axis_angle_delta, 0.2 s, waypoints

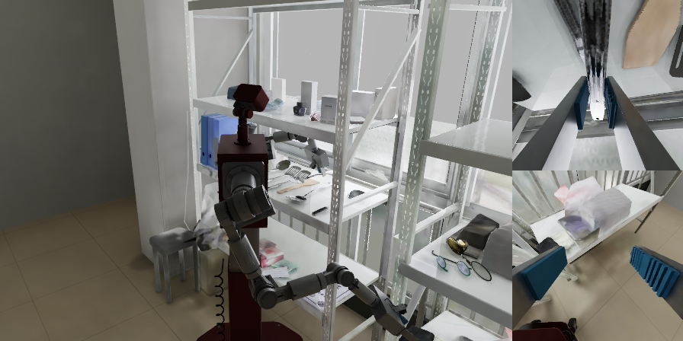R 516 -390 -106, 74 -3 -67, -2 -100 2, 74. L 415 590 82, 36 23 -90, -45 89 5, 17. Base. Head 50 46. Camera -21 -1387 825, 3 94 -34, 100 -4 0

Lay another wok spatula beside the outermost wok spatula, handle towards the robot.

right position: 0.0 0.0 0.0; rotation: 0.22 0.38 -0.90 0.1
left position: -1.5 2.0 0.0; rotation: -0.14 -0.08 0.99 11.2; gripper: 0.0
base: 0.0 0.0 0.1
head: -0.1 0.0
